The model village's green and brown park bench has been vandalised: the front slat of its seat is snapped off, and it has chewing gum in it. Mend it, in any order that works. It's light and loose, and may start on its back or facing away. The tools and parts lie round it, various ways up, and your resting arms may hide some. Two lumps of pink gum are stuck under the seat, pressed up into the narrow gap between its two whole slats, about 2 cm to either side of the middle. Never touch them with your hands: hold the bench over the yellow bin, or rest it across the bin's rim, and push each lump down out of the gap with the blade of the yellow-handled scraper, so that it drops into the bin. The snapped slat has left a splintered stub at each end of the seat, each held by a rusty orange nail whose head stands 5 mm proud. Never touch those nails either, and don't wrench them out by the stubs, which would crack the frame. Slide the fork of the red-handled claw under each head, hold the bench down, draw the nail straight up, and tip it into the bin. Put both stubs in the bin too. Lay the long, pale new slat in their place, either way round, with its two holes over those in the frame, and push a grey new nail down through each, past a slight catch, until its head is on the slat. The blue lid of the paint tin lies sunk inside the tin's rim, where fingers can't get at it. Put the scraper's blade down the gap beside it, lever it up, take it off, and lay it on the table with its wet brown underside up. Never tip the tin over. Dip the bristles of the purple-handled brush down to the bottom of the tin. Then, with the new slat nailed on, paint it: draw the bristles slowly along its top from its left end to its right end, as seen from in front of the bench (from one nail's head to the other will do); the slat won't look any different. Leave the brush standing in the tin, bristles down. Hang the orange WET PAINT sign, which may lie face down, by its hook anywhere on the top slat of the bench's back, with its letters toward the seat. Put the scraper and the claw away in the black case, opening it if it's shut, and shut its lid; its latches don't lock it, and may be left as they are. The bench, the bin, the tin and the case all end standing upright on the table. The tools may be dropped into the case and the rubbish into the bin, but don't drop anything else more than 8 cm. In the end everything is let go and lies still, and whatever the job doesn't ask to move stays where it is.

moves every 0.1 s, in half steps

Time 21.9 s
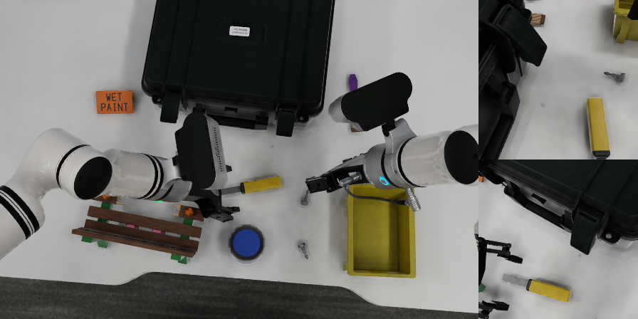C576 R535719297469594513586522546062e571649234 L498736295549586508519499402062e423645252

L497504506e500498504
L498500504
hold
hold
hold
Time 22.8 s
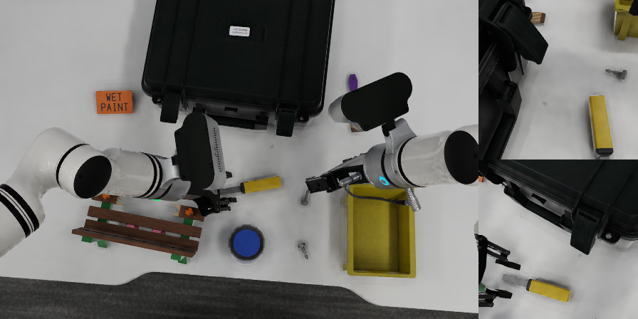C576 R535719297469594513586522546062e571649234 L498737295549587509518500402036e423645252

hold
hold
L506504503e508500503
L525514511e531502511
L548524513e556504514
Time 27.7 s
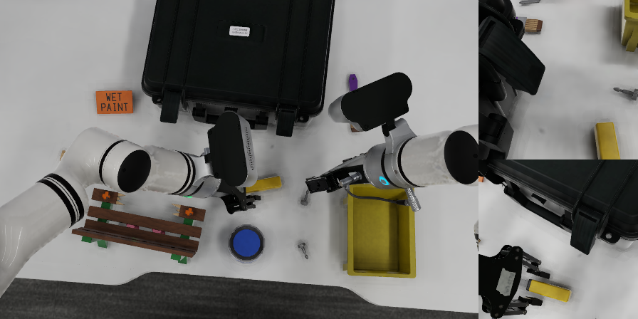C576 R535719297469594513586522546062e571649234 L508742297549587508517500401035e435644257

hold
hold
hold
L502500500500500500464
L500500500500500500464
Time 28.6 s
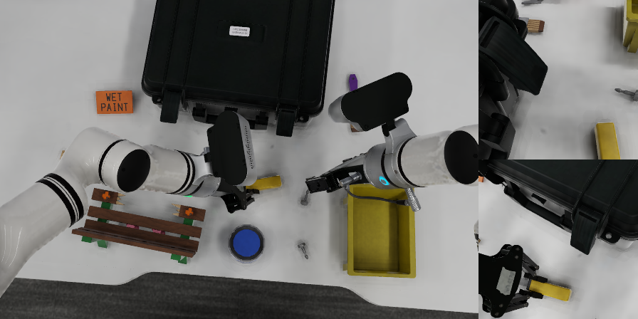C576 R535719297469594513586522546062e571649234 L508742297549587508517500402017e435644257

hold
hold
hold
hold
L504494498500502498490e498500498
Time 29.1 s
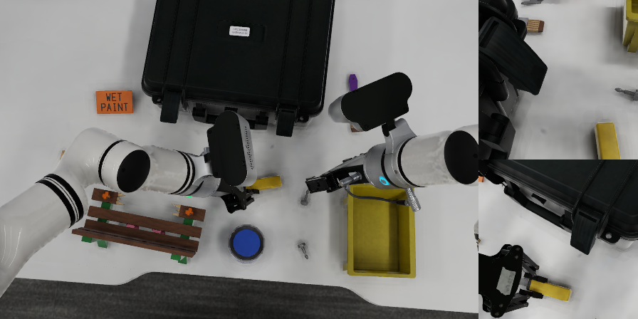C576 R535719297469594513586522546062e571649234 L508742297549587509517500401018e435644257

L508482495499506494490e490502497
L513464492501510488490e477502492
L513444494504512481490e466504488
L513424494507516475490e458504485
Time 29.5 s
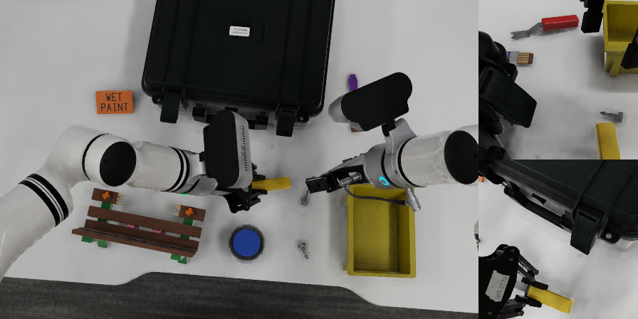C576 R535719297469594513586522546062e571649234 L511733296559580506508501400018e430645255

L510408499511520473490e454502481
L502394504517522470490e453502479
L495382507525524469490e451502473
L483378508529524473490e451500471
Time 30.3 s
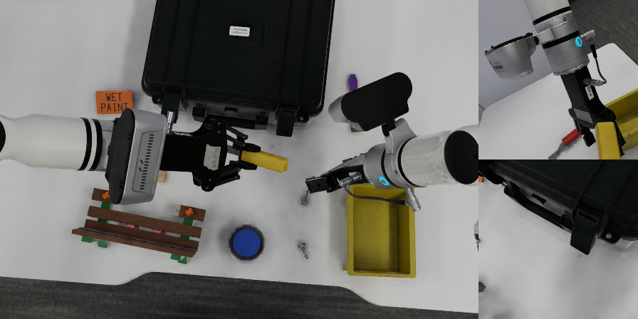C576 R535719297469594513586522546062e571649234 L506688297585552507480544412018e412645244

L475440491525514491490e476496481
L483466494516508496490e485496488
L492488497e493498495
L496498498
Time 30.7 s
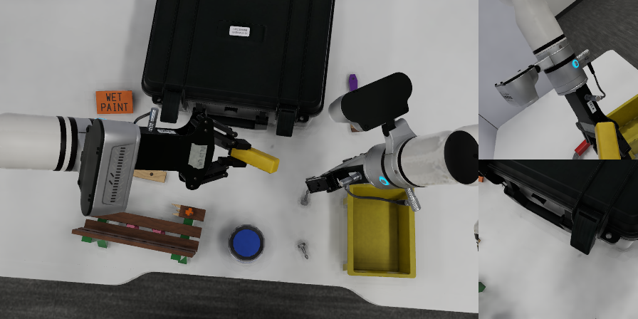C576 R535719297469594513586522546062e571649234 L504682296587548507478553418018e409644242

hold
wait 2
R498498500500500502500e502500498
R494490499501502508500e509500495
R487480495500506516500e519500488
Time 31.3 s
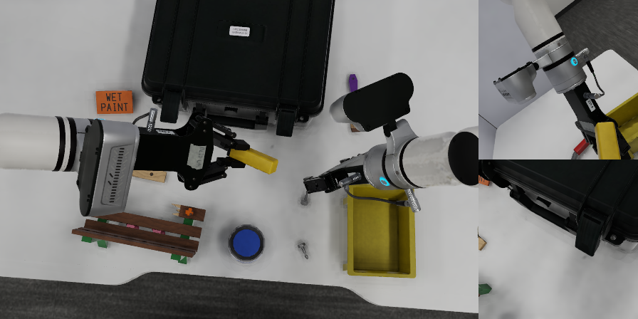C576 R533718296465593514586526545062e572649234 L503682296587548507477553418018e409644242

R483470494500508522500e528500483
R481458492501508528500e534500476
R481448488502510532500e539500471
R480438486500510536500e542498465
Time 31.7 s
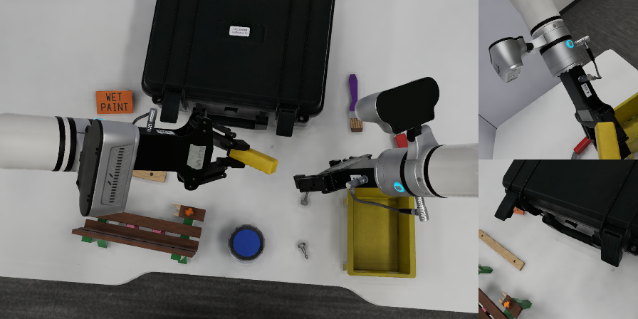C576 R528708294447583517580544540062e579649229 L503682296587549507477553418018e409644242

R480428480500508538500e544496463
R484418480502508538500e546494459
R487416475502508536500e543492457
R489416471500508534500e540492457
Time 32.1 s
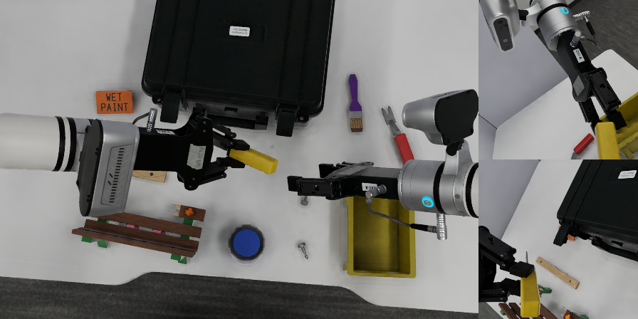C576 R523691290427565521568564537062e587648221 L503682296587549507477553418018e409644242

R490418469499506530500e534490460
R493426471499502526500e530490466
R497438474498502522500e525490471
R500452482500502516500e519492476
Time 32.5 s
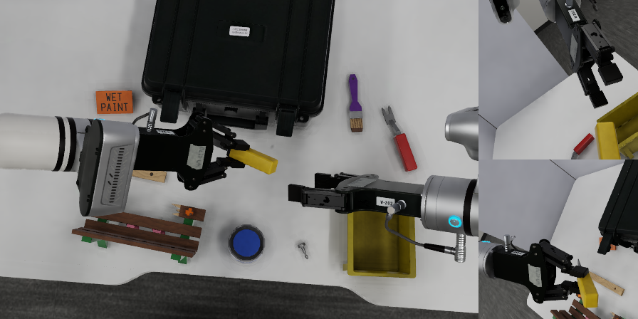C576 R521677284417551521556575536062e593646215 L503682296587549507477553418018e409644242

R501472488499502510500e510494485
R502488496e505498493
hold
hold
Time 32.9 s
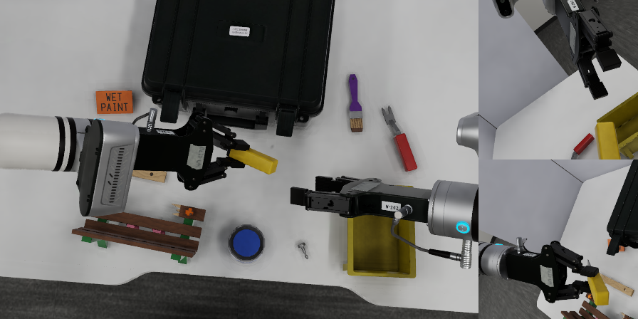C576 R521674283415549522553577535062e593646214 L503682296587549507477553418018e409644242

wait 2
R473512525e484508518
R414538560500502500500e449522552
R388542561e436524557
R429518528e461514530
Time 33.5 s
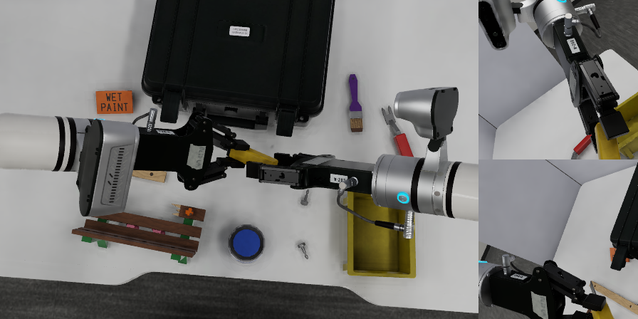C576 R508681292416549523554577534062e586648221 L503682296587549507477553418018e409644242

R479502506
hold
hold
hold
R498500500500500500460
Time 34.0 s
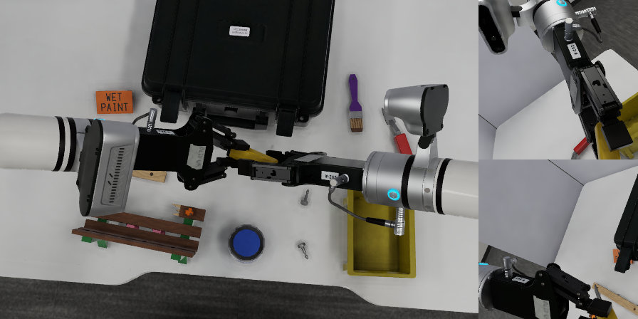C576 R507681292416549523554577534062e585648222 L503682296587549507477553418018e409644242

R498500500500500500460
R498500500502500500460
R498500500502500500471
R500500498500500500483
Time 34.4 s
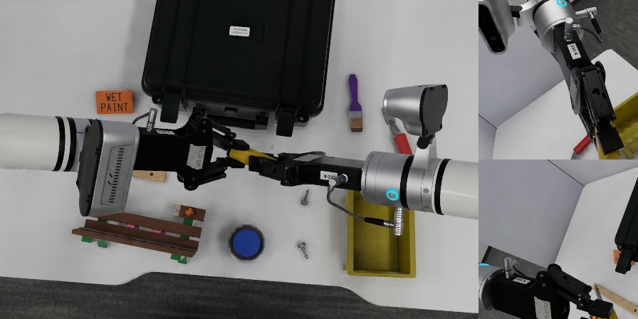C576 R507681293416549523554577535016e585649222 L503682296587549507477553418018e409644242

R500502500500500500485
R500502500500500500485
R500500500500500500485 L502500500500500498516
L502500500500500498516
L502500500498500500514
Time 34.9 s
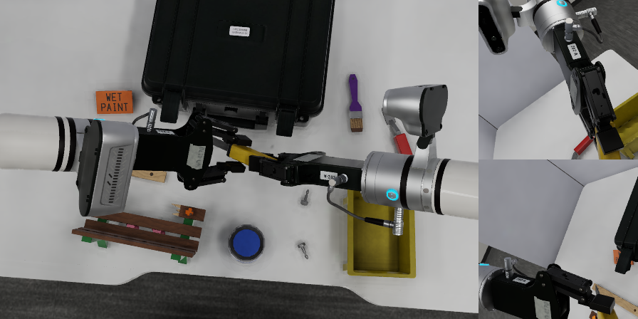C576 R507681293416549523554577535016e585649222 L503682296587548507478553418031e409644242

hold
hold
hold
hold
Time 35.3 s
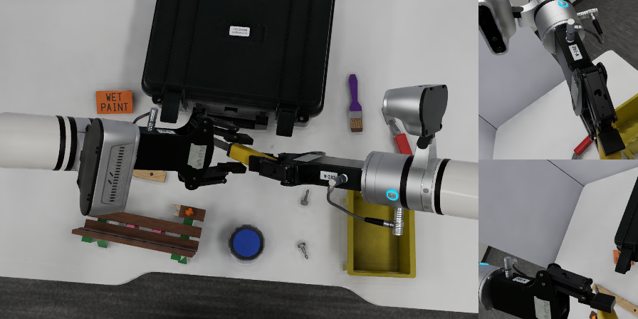C576 R507681293416549523554577535016e585649222 L504682296587548507478553418033e409644242

L480490498e487494495
L447470498e466484488
L441464498e462480486
L468482498e479490490
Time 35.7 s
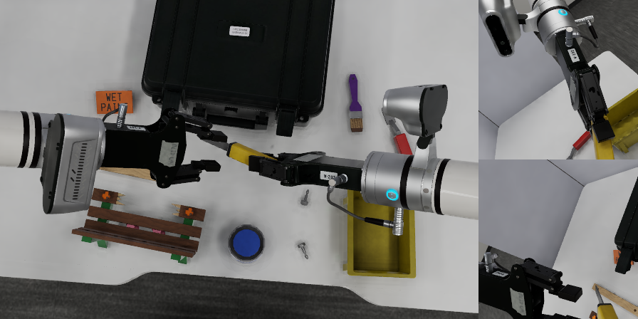C576 R507681293416549523554577535016e585649222 L495677295587549507477552418033e404642241

L492496497
hold
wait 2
L495512494509504507500e496498498
L476550483529520527500e486488502
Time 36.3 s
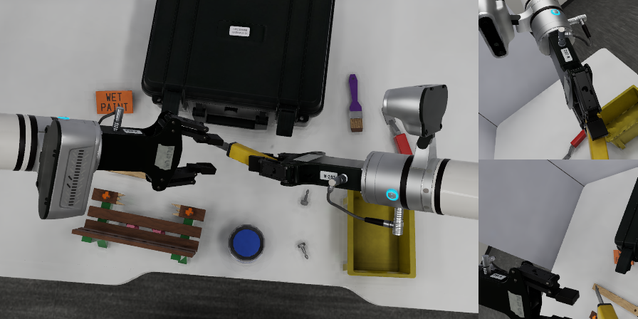C576 R506681293416549523554577535016e585649222 L494679294585552507471556422033e403641240

L449590474550540551500e475476507
L425604474563554563500e469466510
L417590481565562561500e467464510
L422566491556558550500e473468507
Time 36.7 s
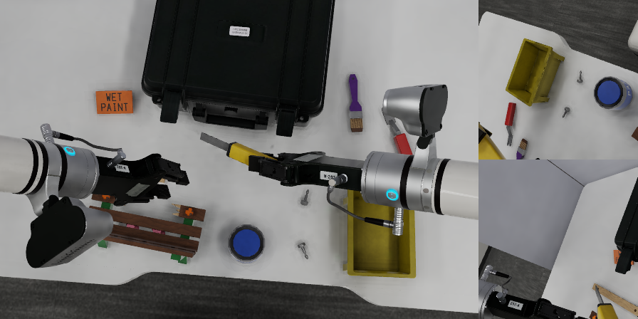C576 R506681293416549523554577535016e585649222 L479698289560580507425559470033e397635241

L449536498536538532500e482478504
L480514500513514513500e492490503
hold
hold
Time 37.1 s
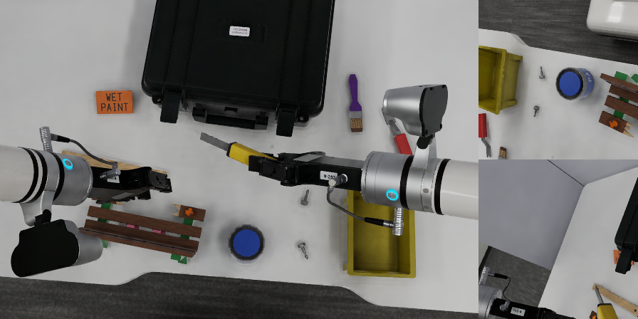C576 R506681293416549523554577535016e585649222 L474702289552585509417553485033e395633242

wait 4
R497506494496498498490e498500504
R488518483487494495490e498496516
R476536468477490489490e494492533
R473552453466488480490e489488547
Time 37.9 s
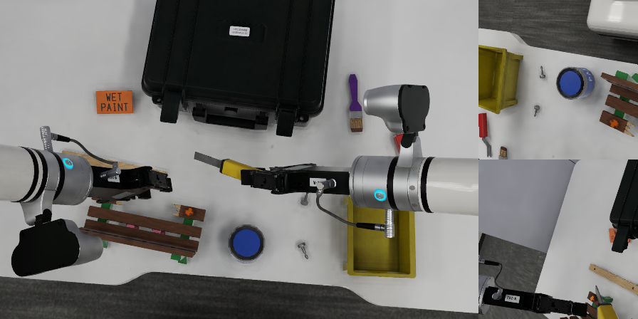C576 R504686287418556512557578526016e584647227 L475702289553585509417553485033e395633242

R480562444460486470490e482482558
R491566441460488462490e477478567
R508566445461490456490e473474567
R527562453464494450490e469470568
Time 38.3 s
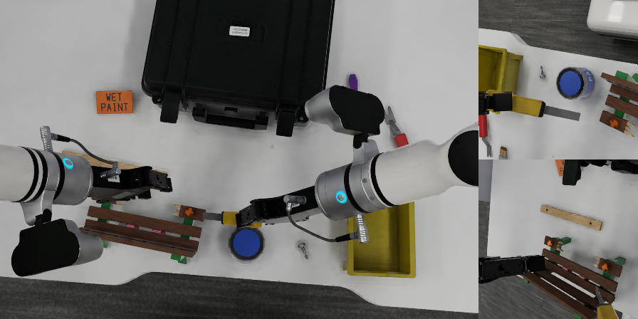C576 R504700275437577488576564507016e580643239 L475702289553585509417553485033e395633242

R541554467470500447490e467468564
R550542480478502448490e468468556
R551530490487504453490e471472546
R542518497494504462490e475478533
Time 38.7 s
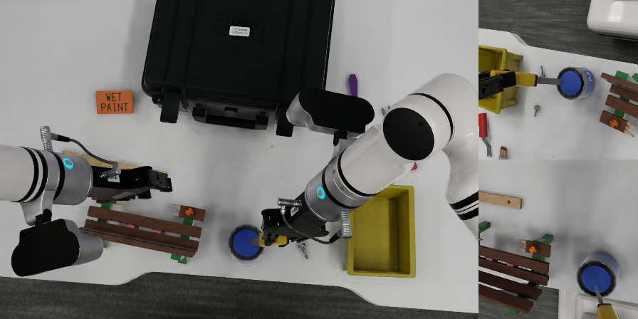C576 R514708271466591476594534496016e574637249 L475702289553585509417553485033e395633242

R526508501498502478490e484486520
R510502501499500492490e491494509
hold
hold
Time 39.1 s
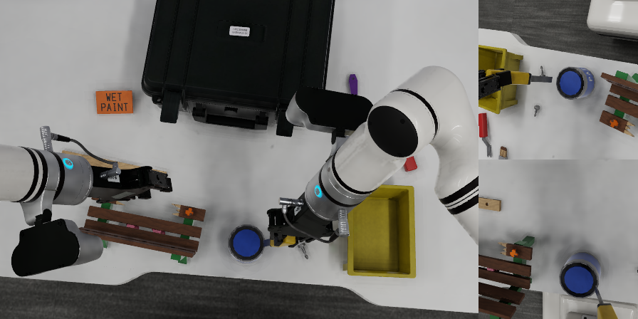C576 R517709271472593476596528495016e573636251 L475702289553585509417553485033e395633242

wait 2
R498502500498504500490e498502500
R498504502494514501490e502504496
R500506502494516503490e503506494
R500504500496508502490e503504494
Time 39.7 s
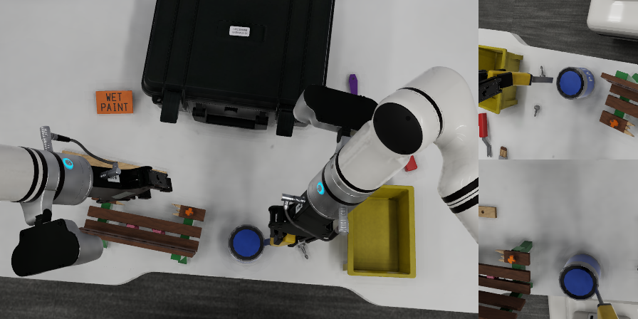C576 R517709272470592475595528488016e573636250 L475702289553585509417553485033e395633242

hold
hold
hold
hold
R498506500
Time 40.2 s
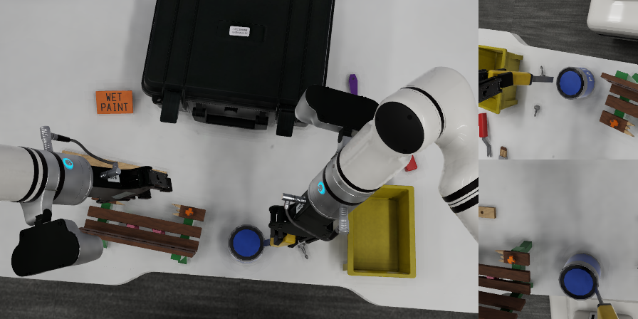C576 R517710272469592475595528487016e573637250 L475702289553585509417553485033e395633242

R500514500502498500490
R500516500
R498514500
R498514500
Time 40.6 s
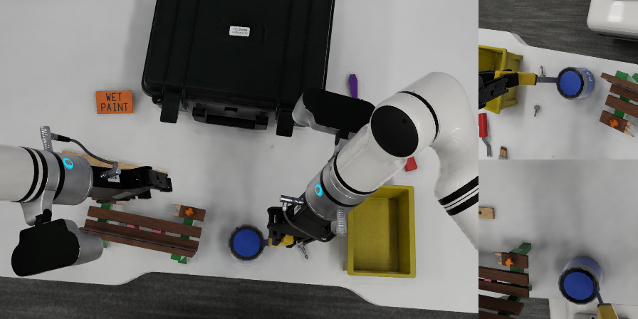C576 R516712272469592475595529488016e573637249 L475702289553585509417553485033e395633242

R498514500
R498512500
R498512498e503494506
R498508500e505492506
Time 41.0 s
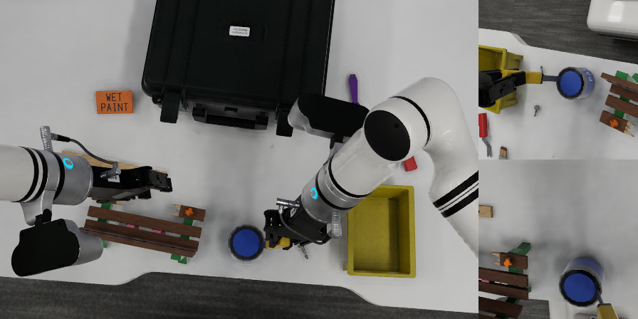C576 R515714271469592475595529488016e572637249 L475702289553585509417553485033e395633242

R502502504
R510504503501500510490
R516508500500500520490
R524510501500504522490
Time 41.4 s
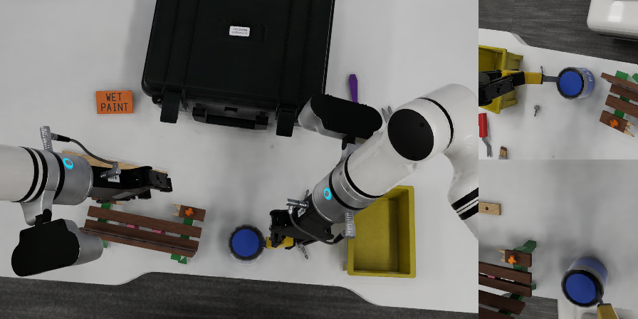C576 R517715271461589475592538490016e576638247 L475702289553585509417553485033e395633242

R522510500500504522490
R520510500500504522490
R520510500500504522490
R520512500501504524490
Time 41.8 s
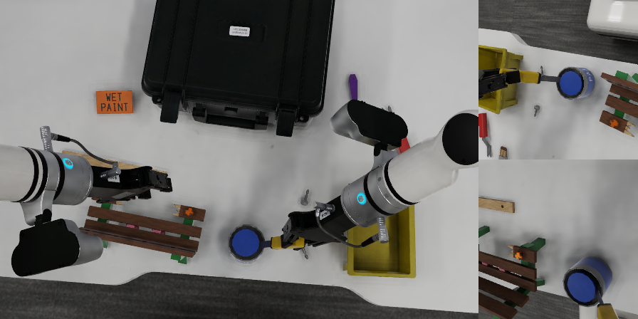C576 R520717271446581477584553490016e581640242 L475702289553585509417553485033e395633242

R520514500501504524490
R518514498499504524490
R516514498499504524490
R514512498498502522490
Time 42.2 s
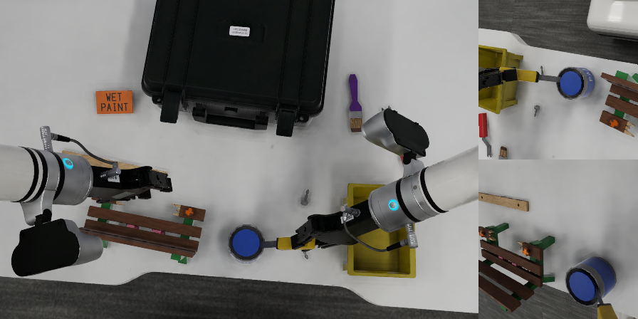C576 R523719271432570478573568491016e581641241 L475702289553585509417553485033e395633242

R512512499500502522490
R506506499499502512490
R498494500
R494486501
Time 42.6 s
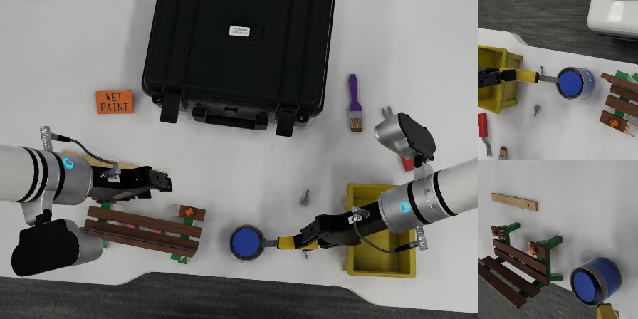C576 R523719271426564479567573490016e579639244 L475702289553585509417553485033e395633242

R496484498
R498486498
R494486499
R492488499
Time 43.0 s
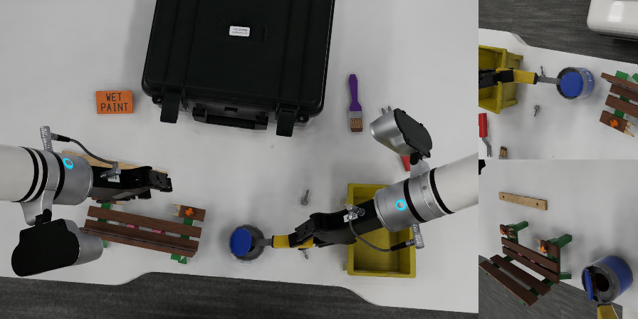C576 R521716271426564479567574490016e581640242 L475702289553585509417553485033e395633242

R494488499
R494486499
R498492500
hold
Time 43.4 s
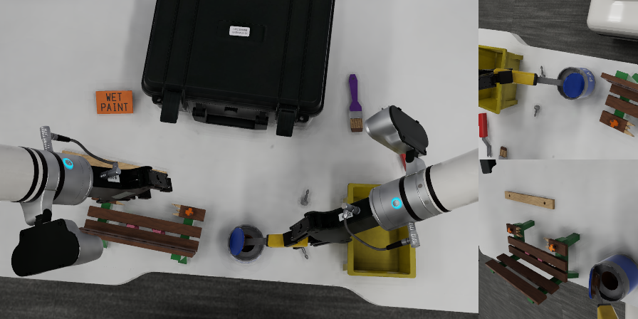C576 R519714272426564478567574490016e582641241 L475702289553585509417553485033e395633242

R504502500
R504502500
R504502500
hold
hold
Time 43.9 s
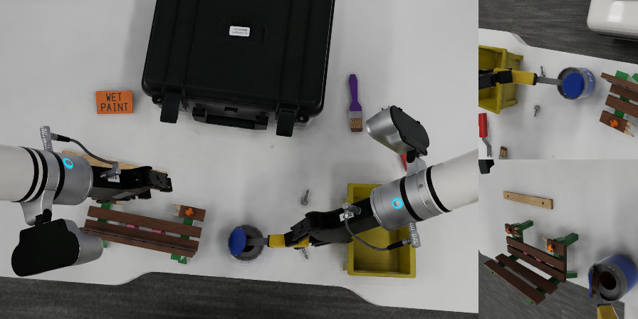C576 R520714271427564478567573490016e582641241 L475702289553585509417553485033e396633242

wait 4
L506500499502504502500e503500506
L525504493504516502500e514502521
L552508482506534503500e529502541
L575512471509548505500e547502559
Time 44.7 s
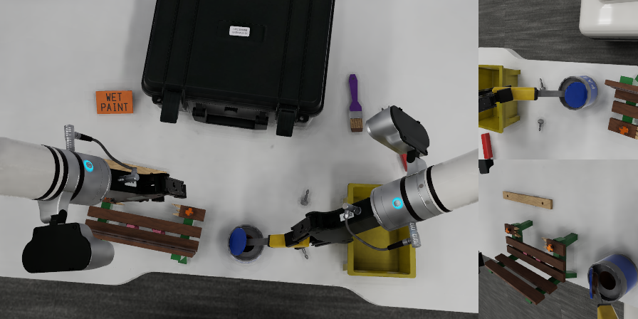C576 R520714271427564478567573490016e582641241 L481703286552585504414552501033e400633248

L586516462513562507500e560498572
L587522452515574510500e575492578
L581526447520582514500e589486581
L568530446522588518500e599478575
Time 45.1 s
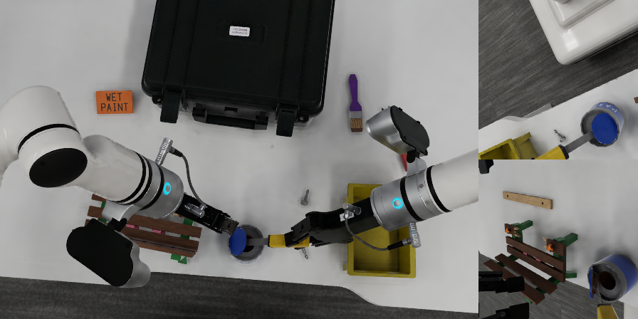C576 R520714271427564478567573490016e582641241 L498708277542590489426541553033e415630263

L549534452525590521500e608470568
L532534462527590523500e611464556
L515532476529588525500e607460542
L503528494529580527500e604460531
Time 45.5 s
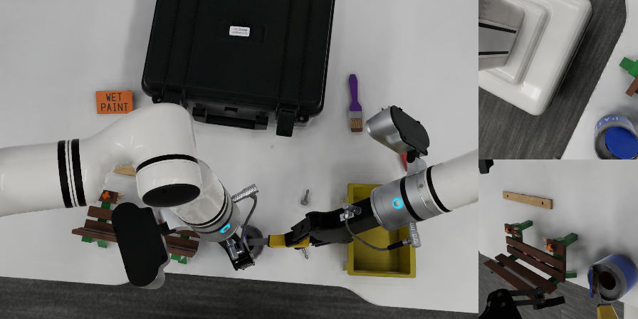C576 R520714271427564478567573490016e582641241 L503714270521597487464520591033e434624273

L495522509527570525500e593464518
L492514517523558522500e576468510
L492508519518542518500e557476504
L495504511511526511500e536486500
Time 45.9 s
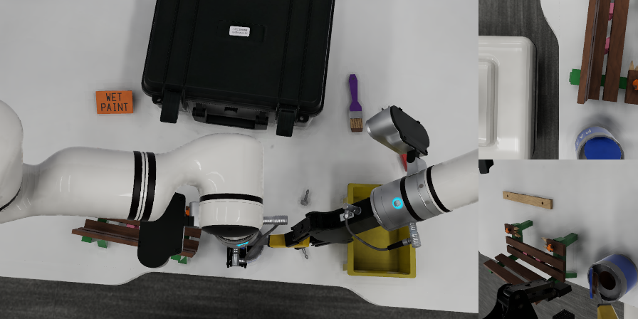C576 R520714271427564478567573490016e582641241 L502717273502600498503502600033e450618276

L498502504504510504500e514496498
hold
hold
hold
hold
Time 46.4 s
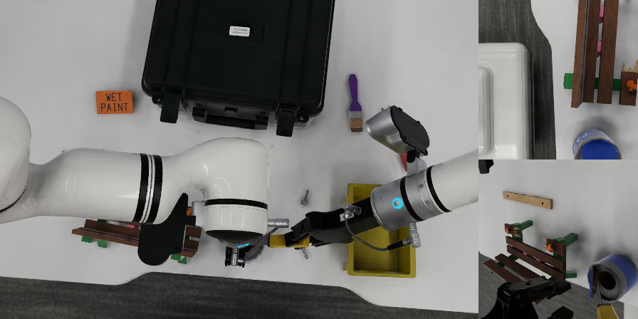C576 R520714271427564478567573490016e582641241 L501718274500600500508500600033e451617276

L502500498500500500521
L502500498500500500521
L500500500500500500513
hold
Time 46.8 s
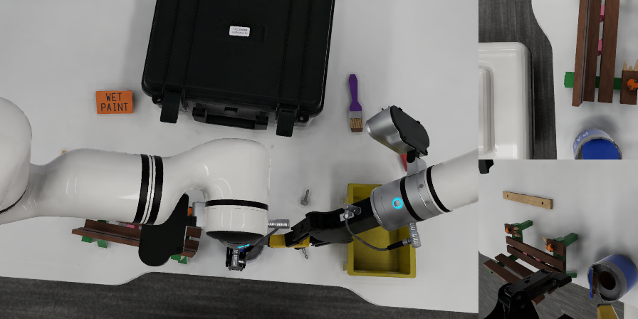C576 R520714271427564478567573490016e582641241 L502718274500600500508500600053e452618276

hold
hold
L500518500e506510495
L502558500e512532483
L500588496e517550472
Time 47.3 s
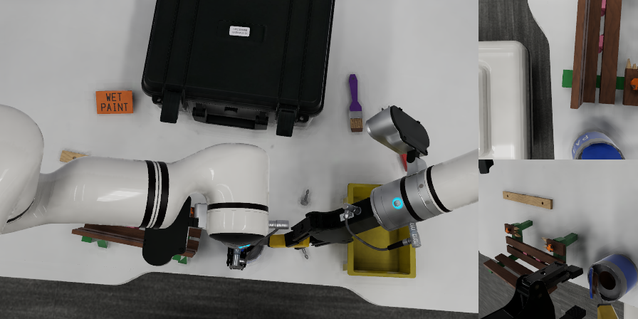C576 R520714271427564478567573490016e582641241 L502725274500600501508499600053e453621274

L498574496e515542474
L498534496e509520487
L500508498
hold
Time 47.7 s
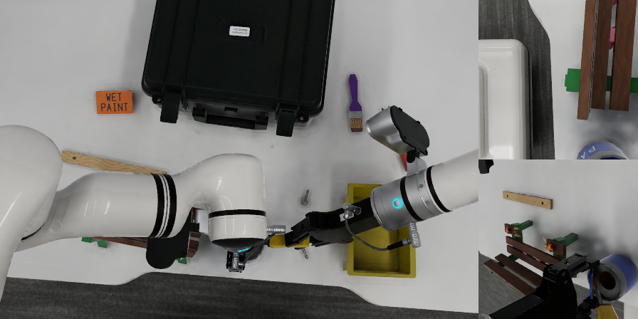C576 R520714271427564478567573490016e582641241 L501732274500600500508500600053e454625272

hold
hold
L502500498500502500479
L502500500500502500479
L500500500500500500487
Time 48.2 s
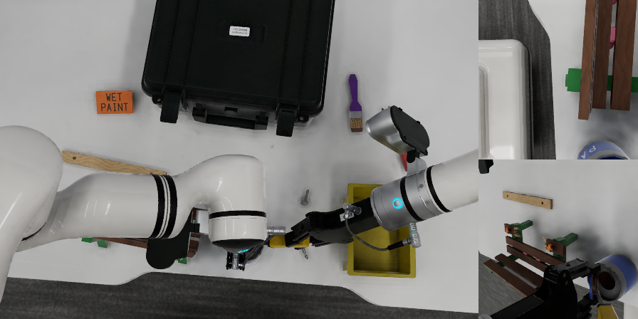C576 R520714271427564478567573490016e582641241 L502732274500600500508500600040e454625272

L500500500500500500493
L500500500500500500493
L500500500500500500493
R504492500
R508484499
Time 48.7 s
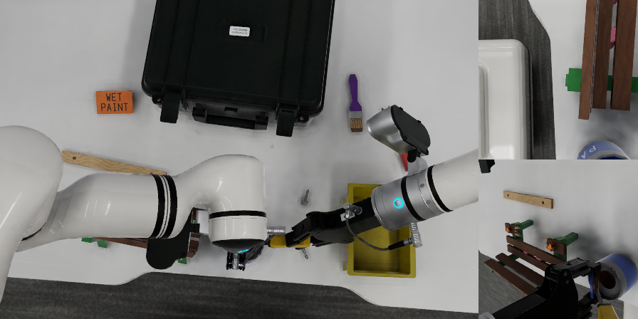C576 R520713271427565478567573490016e582641240 L502732274500600500508500600040e454625272

R506486499
R506488499
R506486499
R508484501
